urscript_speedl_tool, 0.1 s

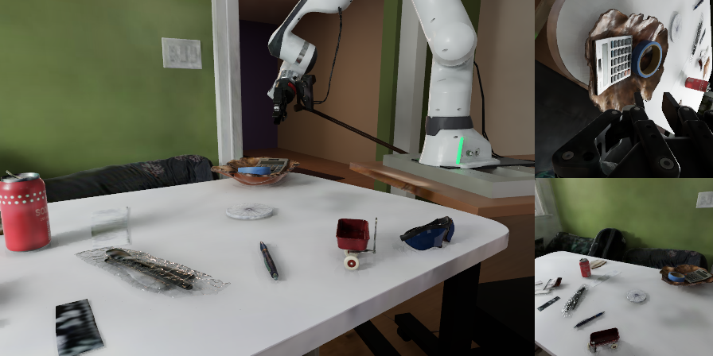R 32 54 1288, -22 64 -74, -18 -77 -61, 28. Camera 239, 0 20 98, 100 0 0

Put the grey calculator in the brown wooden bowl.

speedl(in_tool([0.000, 0.000, 0.000, 0.00, 0.00, 0.00]), a=5)
rq_move(175)
